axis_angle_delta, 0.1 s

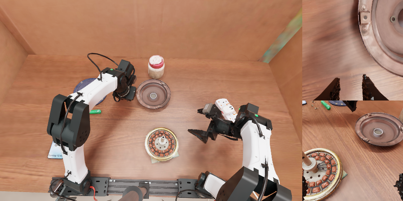R 245 -211 189, 41 76 -50, 88 -48 -1, 96. L 412 86 81, 19 -14 -97, -24 -97 9, 23. Camera -14 -22 825, 48 0 -88, 2 -100 1

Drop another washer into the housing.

right position: 0.0 0.0 0.0; gripper: 9.7
left position: -5.0 7.0 -0.4; rotation: -0.20 0.92 0.33 3.4; gripper: 2.3
